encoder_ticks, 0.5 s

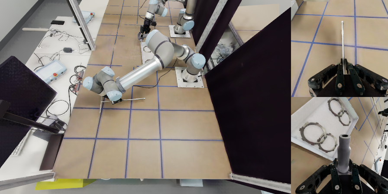R joints 99 -83 132 -161 -68 -119, 462 -70 127, 31 42 -86, 66 56 51, 44. L joints -60 -145 -48 -104 103 -159, 640 661 52, -50 -6 -86, -11 99 0, 11. Camera 454 1085 914, -2 -47 -88, -100 -1 3
3170,1099,3545,213,1272,696,44,1367,396,1497,870,3217,237,11

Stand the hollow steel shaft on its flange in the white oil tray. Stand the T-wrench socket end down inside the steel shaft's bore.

3183,1207,3560,140,1444,872,4,1367,396,1497,870,3217,237,0
